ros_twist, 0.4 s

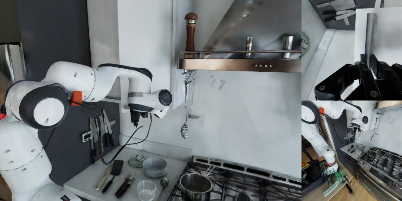R 595 47 536, 56 75 -35, 23 27 94, 15. Camera -279 -543 823, 84 49 -23, 51 -86 0

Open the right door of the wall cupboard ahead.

twist: {linear: {x: -0.033, y: -0.185, z: 0.001}, angular: {x: -0.06, y: -0.16, z: 0.54}}
gripper: {position: 0.000}
